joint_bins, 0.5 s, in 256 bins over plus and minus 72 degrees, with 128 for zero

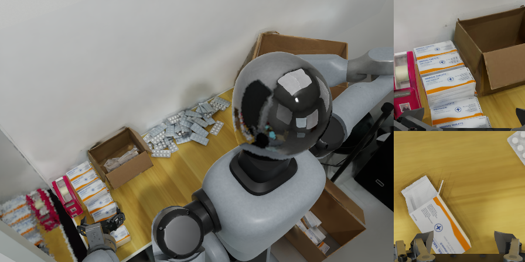R joints -140 -9 83 115 14 -38 -61, 331 -358 120, 3 7 -100, 99 -17 1, 68. L joints 128 -70 -75 -136 -27 31 31, 309 343 171, 79 -22 -57, -28 -96 -3, 102. Camera -220 318 1216, 48 -33 -81, -57 -82 0

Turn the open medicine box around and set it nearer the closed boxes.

124 124 121 132 110 148 129 167 128 128 128 128 128 128 128 255
